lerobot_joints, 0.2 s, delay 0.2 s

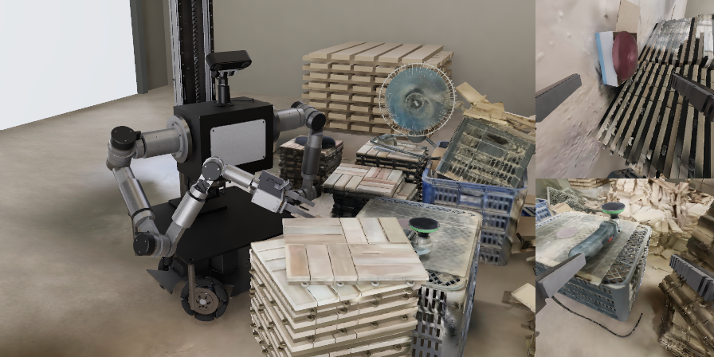R joints 146 -88 -119 -108 39 84 8, 520 19 537, 59 68 -43, 76 -66 0, 91. L joints -80 -89 -95 -67 -57 90 15, -157 563 116, 5 86 -50, 4 50 86, 92. Torso joints 62. Base. Camera 1591 -921 1153, -76 56 -34, 59 81 0
{"right_j1.pos": 145.6, "right_j2.pos": -88.2, "right_j3.pos": -119.3, "right_j4.pos": -107.8, "right_j5.pos": 38.9, "right_j6.pos": 84.5, "right_j7.pos": 8.0, "right_grip.pos": 99, "left_j1.pos": -79.7, "left_j2.pos": -89.0, "left_j3.pos": -94.5, "left_j4.pos": -66.8, "left_j5.pos": -57.3, "left_j6.pos": 89.7, "left_j7.pos": 15.3, "left_grip.pos": 100, "t1.pos": 61.8, "forward.pos": 0.0, "left.pos": 0.0, "turn_left.pos": 0.0}

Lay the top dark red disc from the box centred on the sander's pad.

{"right_j1.pos": 145.6, "right_j2.pos": -88.2, "right_j3.pos": -119.3, "right_j4.pos": -107.8, "right_j5.pos": 38.9, "right_j6.pos": 84.5, "right_j7.pos": 8.0, "right_grip.pos": 100, "left_j1.pos": -79.7, "left_j2.pos": -89.0, "left_j3.pos": -94.5, "left_j4.pos": -66.7, "left_j5.pos": -57.3, "left_j6.pos": 89.7, "left_j7.pos": 15.4, "left_grip.pos": 100, "t1.pos": 58.0, "forward.pos": 0.0, "left.pos": 0.0, "turn_left.pos": 0.0}
